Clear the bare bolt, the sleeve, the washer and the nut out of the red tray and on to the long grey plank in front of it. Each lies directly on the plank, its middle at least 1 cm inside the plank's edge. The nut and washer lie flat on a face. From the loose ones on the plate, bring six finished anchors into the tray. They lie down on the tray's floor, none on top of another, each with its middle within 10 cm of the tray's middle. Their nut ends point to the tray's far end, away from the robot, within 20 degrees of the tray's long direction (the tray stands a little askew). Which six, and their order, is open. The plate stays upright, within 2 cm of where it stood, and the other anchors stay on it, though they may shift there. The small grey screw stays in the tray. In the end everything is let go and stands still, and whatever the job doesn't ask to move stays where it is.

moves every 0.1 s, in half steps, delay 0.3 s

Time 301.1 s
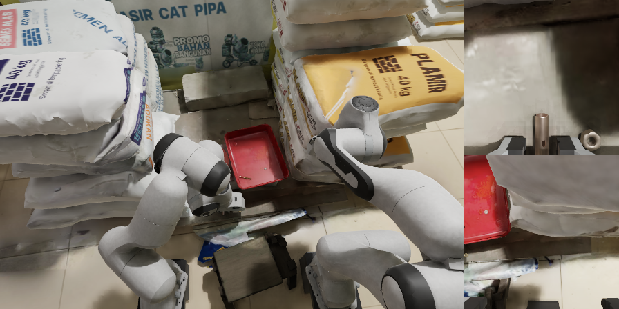C560 R587727376498600501600502505078e592642260 L487826362500600500600500499021e470671342

L490290503502496500500
L505310528502460500500
L521340550502424502500
L547402568502396502500
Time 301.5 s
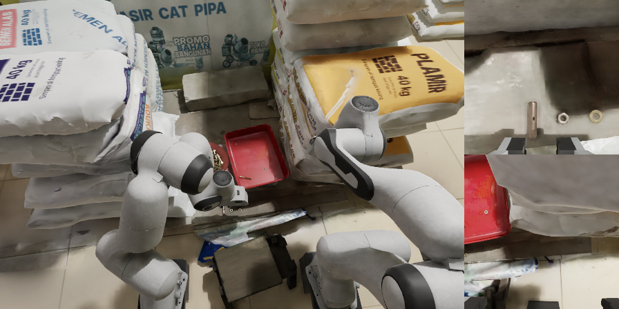C560 R587727376498600501600502505078e592642260 L490806363500600499600500502021e458657334

L574452575500380500500
L593492585498370496500
L600516596495366494500
L599546602495376494500
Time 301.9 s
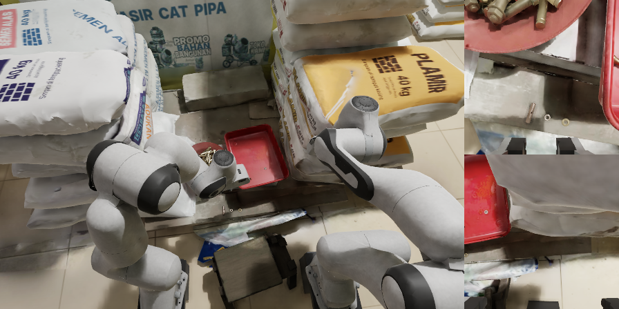C560 R587727376498600501600502505078e592642260 L493784372499600502589500545021e447644321

L595572607496388496500
L575588585494422499500
L557594565494454499500
L536576540496476498500
